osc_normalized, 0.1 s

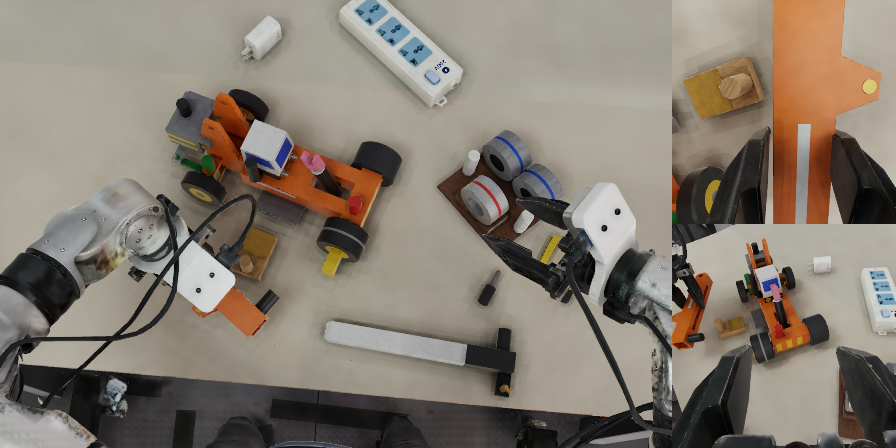R 320 -133 223, 45 80 -39, 85 -52 -10, 47. L 267 181 66, 0 -24 -97, -83 54 -14, 30. Camera 60 -6 935, 32 5 -95, 15 -99 0

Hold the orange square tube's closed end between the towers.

[0.013, 0.104, 0.060, -0.033, 0.081, 0.070, -0.18, 0.040, -0.091, 0.095, -0.064, -0.141, 0.027, 0.65]
